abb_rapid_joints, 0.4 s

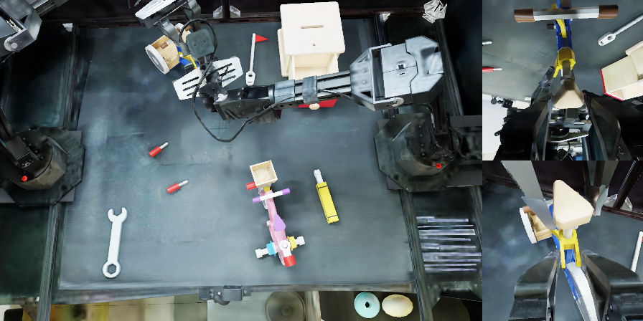R joints -5 28 -4 -68 56 101, 203 66 142, 80 32 -51, 37 -93 -1, 21. L joints 45 19 -14 -30 87 -84, 225 75 192, -39 -32 -86, 64 -76 -1, 33. Camera -290 -27 914, 30 0 -95, -3 -100 -1
T_ROB_R: MoveAbsJ [-4.7,27.6,-3.6,-68.0,56.3,101.4], vmax, fine, tool0;
T_ROB_R: g_MoveTo 21.3;
T_ROB_L: MoveAbsJ [45.0,19.5,-13.9,-30.3,87.0,-84.2], vmax, fine, tool0;
T_ROB_L: g_MoveTo 33.2;

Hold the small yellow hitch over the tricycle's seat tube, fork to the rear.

T_ROB_R: g_MoveTo 0.0;
T_ROB_L: MoveAbsJ [44.7,19.9,-12.3,-30.0,85.2,-83.1], vmax, fine, tool0;
T_ROB_L: g_MoveTo 0.0;
